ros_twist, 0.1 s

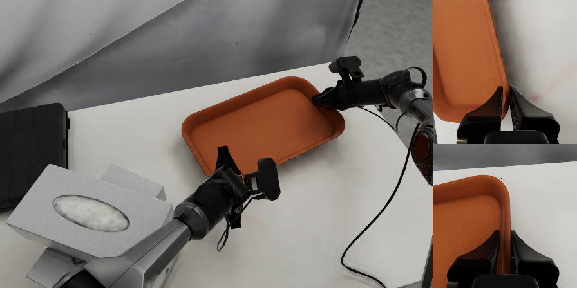R 565 -426 53, 65 33 -69, 17 -94 -29, 11. L 382 -123 62, 50 -26 -82, -84 8 -54, 8. Camera 29 18 733, 56 -17 -81, -28 -96 0

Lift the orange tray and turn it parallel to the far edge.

right_twist: {linear: {x: -0.025, y: -0.092, z: -0.016}, angular: {x: 0.01, y: 0.01, z: -0.40}}
right_gripper: {position: 0.000}
left_twist: {linear: {x: 0.105, y: -0.035, z: -0.017}, angular: {x: -0.02, y: 0.03, z: -0.38}}
left_gripper: {position: 0.000}
